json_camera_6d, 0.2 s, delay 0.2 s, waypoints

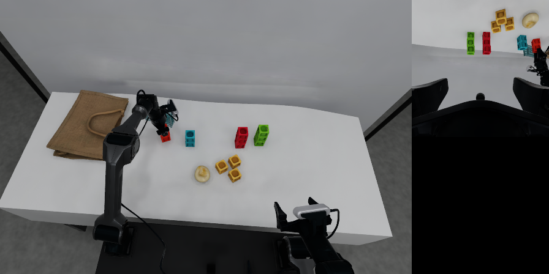R 268 205 764, -13 -50 86, -99 10 -9, 100. L -202 -44 1186, 12 43 90, -41 -80 44, 69. Camera 1101, 2 -50 -86
{"right": {"position": [0.268, 0.205, 0.764], "rotation": [0.044, 0.862, 0.505, -0.990, 0.105, -0.093], "gripper": 0.100}, "left": {"position": [-0.202, -0.044, 1.186], "rotation": [-0.904, 0.420, -0.081, -0.411, -0.800, 0.437], "gripper": 0.069}}

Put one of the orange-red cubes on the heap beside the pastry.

{"right": {"position": [0.268, 0.205, 0.764], "rotation": [0.044, 0.862, 0.505, -0.990, 0.105, -0.093], "gripper": 0.100}, "left": {"position": [-0.203, -0.039, 1.196], "rotation": [-0.904, 0.418, -0.088, -0.413, -0.805, 0.425], "gripper": 0.070}}
